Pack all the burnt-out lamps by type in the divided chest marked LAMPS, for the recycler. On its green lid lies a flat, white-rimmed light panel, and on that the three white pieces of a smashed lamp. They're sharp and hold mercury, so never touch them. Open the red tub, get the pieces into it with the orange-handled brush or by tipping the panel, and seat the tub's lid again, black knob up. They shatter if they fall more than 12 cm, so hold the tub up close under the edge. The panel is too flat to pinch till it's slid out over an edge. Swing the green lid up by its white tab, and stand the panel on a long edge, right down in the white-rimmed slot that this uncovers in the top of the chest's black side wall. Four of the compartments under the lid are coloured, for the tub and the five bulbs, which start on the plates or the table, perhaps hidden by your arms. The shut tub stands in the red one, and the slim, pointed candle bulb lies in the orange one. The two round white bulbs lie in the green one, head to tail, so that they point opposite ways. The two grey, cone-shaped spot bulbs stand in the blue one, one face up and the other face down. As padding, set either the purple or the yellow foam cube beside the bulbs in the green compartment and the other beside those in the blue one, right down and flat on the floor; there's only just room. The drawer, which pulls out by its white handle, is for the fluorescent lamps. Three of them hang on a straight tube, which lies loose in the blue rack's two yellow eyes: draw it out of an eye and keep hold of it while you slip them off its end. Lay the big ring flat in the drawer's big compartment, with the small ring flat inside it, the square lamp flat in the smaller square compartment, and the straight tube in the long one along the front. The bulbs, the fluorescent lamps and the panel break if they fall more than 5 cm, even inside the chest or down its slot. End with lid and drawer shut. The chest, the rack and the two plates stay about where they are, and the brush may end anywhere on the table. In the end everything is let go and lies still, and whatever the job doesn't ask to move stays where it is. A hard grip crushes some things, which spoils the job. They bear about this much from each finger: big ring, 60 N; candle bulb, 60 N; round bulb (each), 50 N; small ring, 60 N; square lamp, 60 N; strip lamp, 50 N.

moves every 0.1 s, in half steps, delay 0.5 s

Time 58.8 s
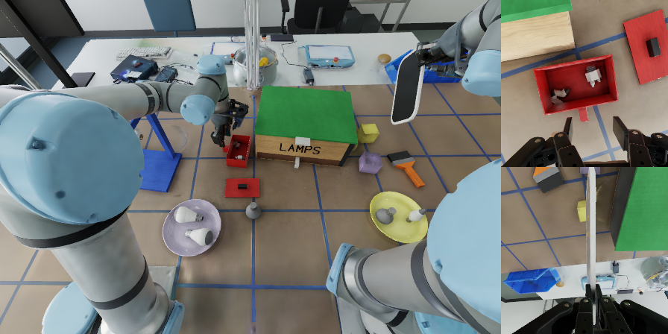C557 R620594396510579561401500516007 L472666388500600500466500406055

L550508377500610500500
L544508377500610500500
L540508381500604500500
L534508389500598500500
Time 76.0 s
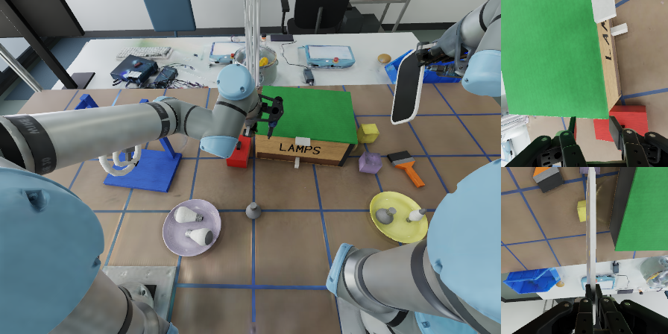C557 R620594396510579561401500516007 L502641387515587546473549417045

L605504416536508481500
L583502425528508484500
L559502441520506488500
L537502461514504492500
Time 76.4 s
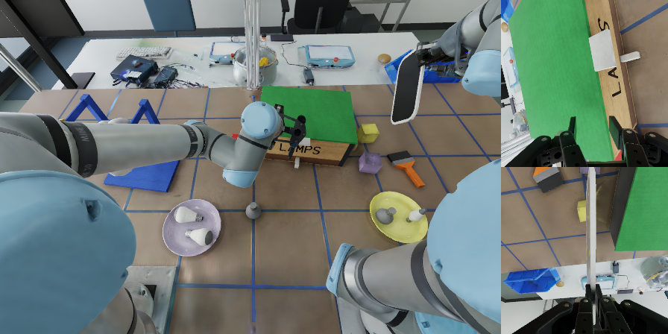C557 R620594396510579561401500516007 L522644381523574563471567431045

L522502478508502494500
L510504488
L506504494
L502504498
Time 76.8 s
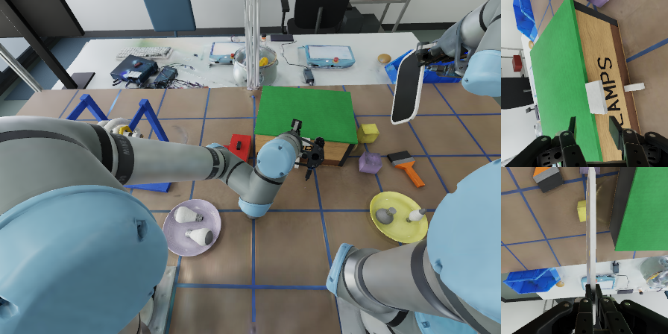C557 R620594396510579561401500516007 L535644371531562572474579444045

hold
hold
hold
hold
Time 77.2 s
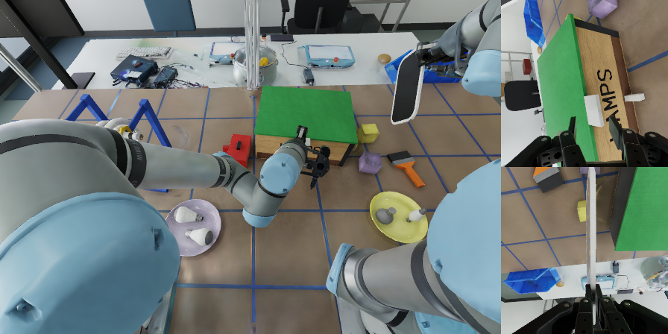C557 R620594396510579561401500516007 L539644368534557575476582448045

hold
hold
hold
L504506510
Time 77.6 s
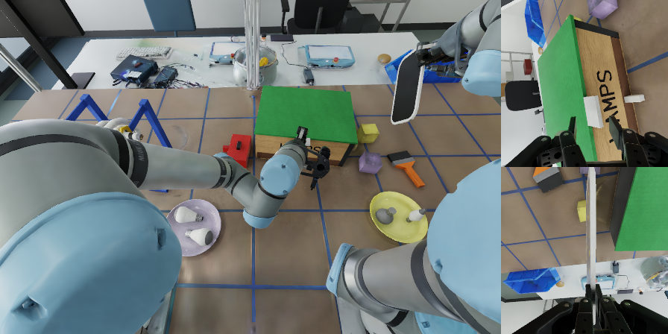C557 R620594396510579561401500516007 L539644367534557575477582448045

L508512518
L512518528
L515522534
L517524536
L515522532
L513520530
L512518528
L508512520
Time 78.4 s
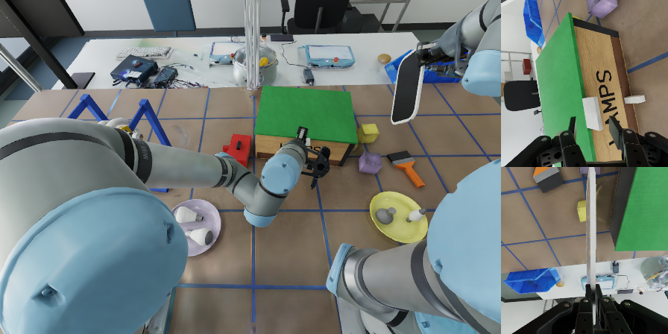C557 R620594396510579561401500516007 L540646369534557575476582448045

L506508514
L506486512
L506466512
L504434512
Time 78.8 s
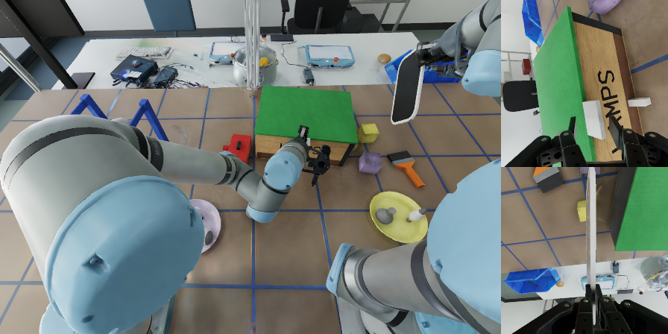C557 R620594396510579561401500516007 L541648372534557575476582448045

L504404512
L504372518504500498500
L504350526
L505336536506500498500
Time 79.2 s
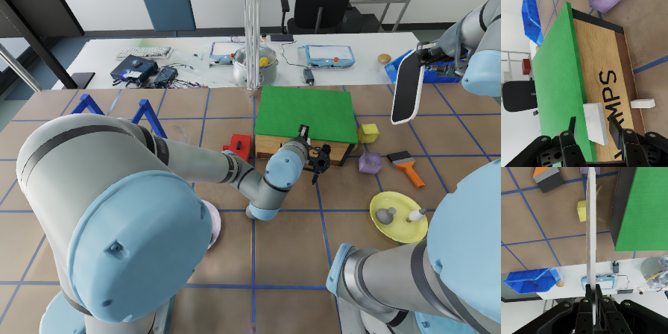C557 R620594396510579561401500516007 L542650375534557575476582448045

L507328546506500498500
L509328558506500498500
L507366548
L507368554
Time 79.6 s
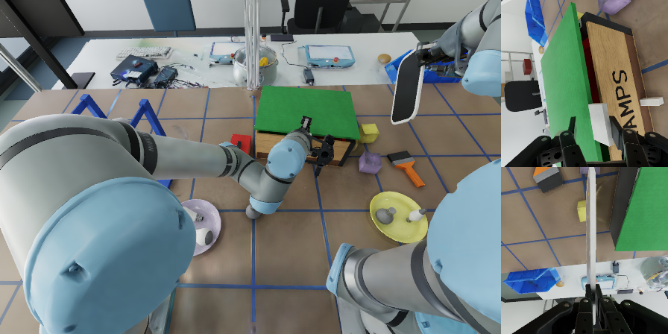C557 R620594396510579561401500516007 L543641376534557575476582448045

L509372564504500498500
L511366576
L514364592506500498500
L516366602506500498500
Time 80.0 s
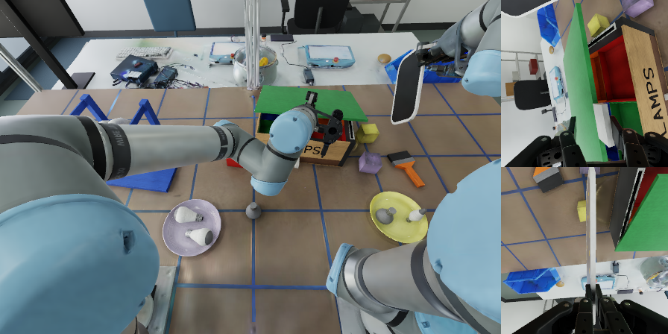C557 R620594396510579561401500516007 L544622381534556576477583449045

L516374614506500498500
L518384622506500498500
L516408606
L514430588
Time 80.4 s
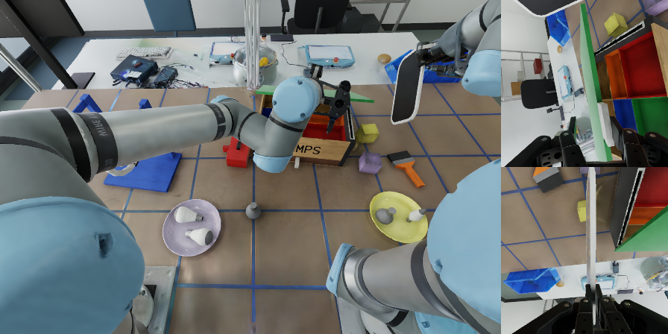C557 R620594396510579561401500516007 L545609387534555576477584450045

L509450570
L509464558
L507470550
L507472548
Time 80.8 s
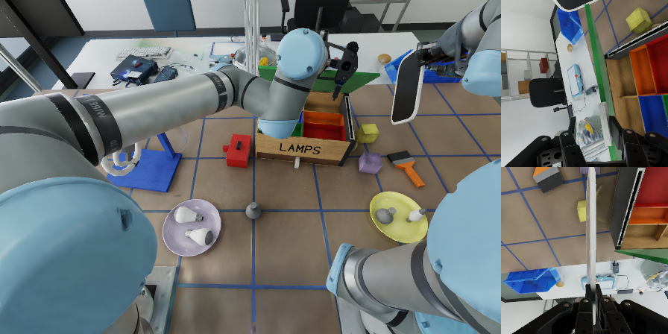C557 R620594396510579561401500516007 L547592402535553578478585452045

L507476542502500498500
L507478542
L507480544
L507480546
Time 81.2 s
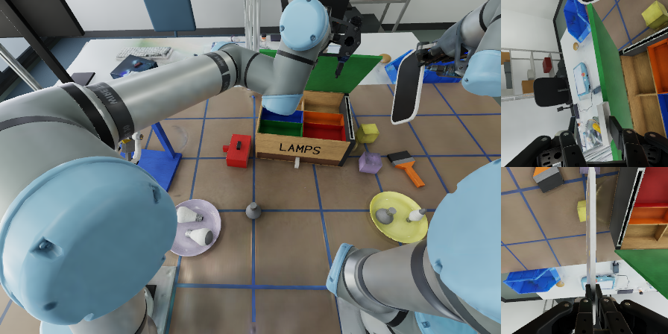C557 R620594396510579561401500516007 L549585411535552578479586453045

L507482546
L507482548
L507482548502500500500
L507484544
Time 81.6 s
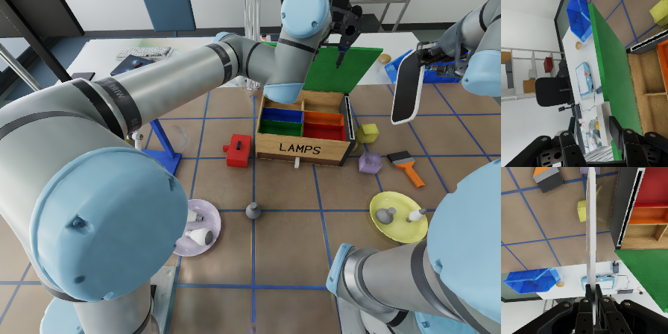C557 R620594396510579561401500516007 L550582416535551578479586453045

L507486544
L507488546
L507490546
L507490548502500500500
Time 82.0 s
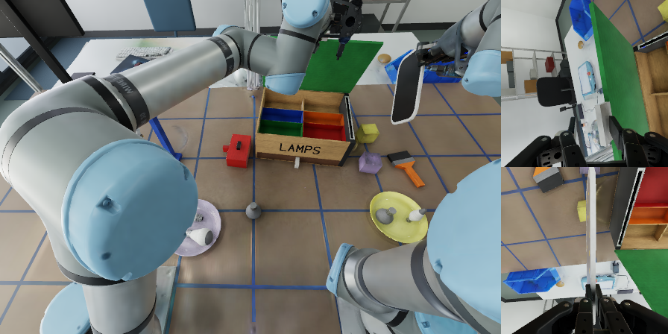C557 R620594396510579561401500516007 L550580422535551579479586454045

L509490548
L509492550
L507492546
L507494546502500498500
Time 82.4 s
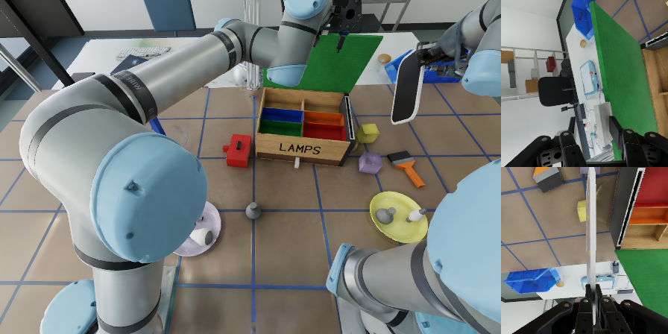C557 R620594396510579561401500516007 L551578427535550579479586454045

L507496546
L507496548
L507498548
L507498550502500500500
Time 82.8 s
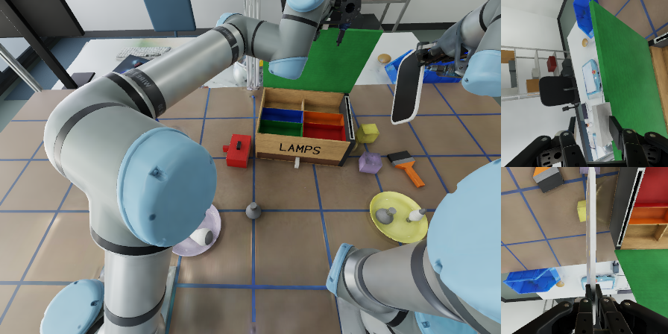C557 R620594396510579561401500516007 L552577433535550579479587455045

L507498550
L507498544
L507500544
L507500544502500500500
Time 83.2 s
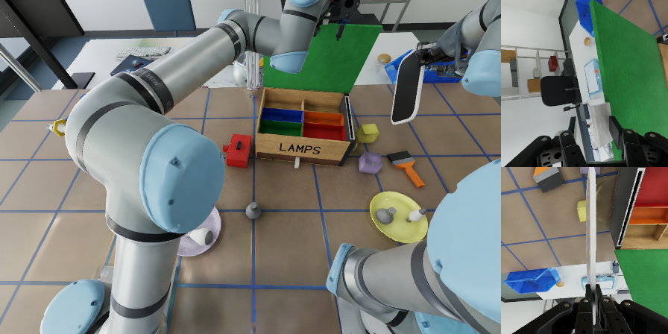C557 R620594396510579561401500516007 L553577438536549579480587455045

L509500546
L509500548
L509502550502500500500
L507502550
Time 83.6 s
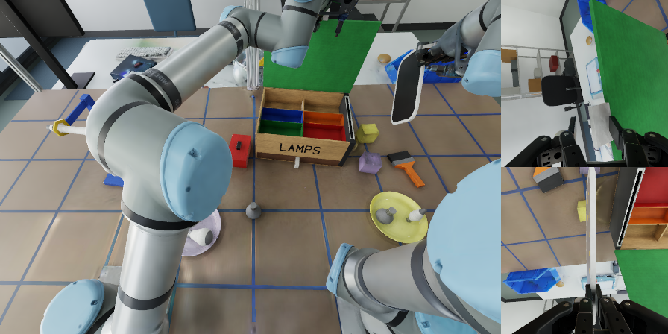C557 R620594396510579561401500516007 L554577444536549580480587455045

L507502544
L505500532
L502500520
L502500512
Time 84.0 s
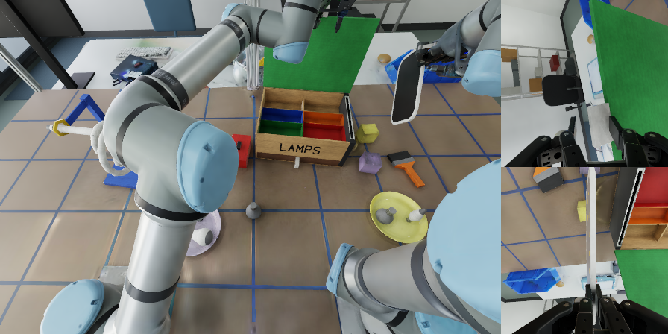C557 R620594396510579561401500516007 L555577450536548580480588456045

L500500506
L496494494
L492490484
L490486478
